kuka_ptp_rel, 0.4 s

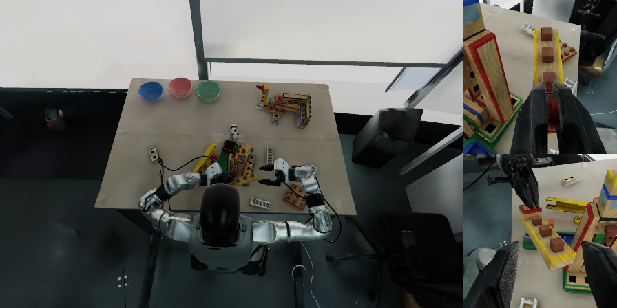R joints -20 -88 10 -7 74 9 74, 233 -136 220, 8 95 -30, 99 -11 -7, 52. L joints -43 57 -20 -38 -81 48 -11, 224 -19 191, 22 -93 -29, -95 -26 14, 6. Camera -180 -18 1139, 48 0 -88, 4 -100 2

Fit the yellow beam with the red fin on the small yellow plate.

R: PTP_REL {A1 -7.73, A2 4.69, A3 4.16, A4 -1.61, A5 -3.08, A6 4.05, A7 0.56}
R: GRIP(53.5)
L: PTP_REL {A1 2.81, A2 3.20, A3 2.66, A4 4.90, A5 5.69, A6 -5.12, A7 -17.15}
L: GRIP(0.0)
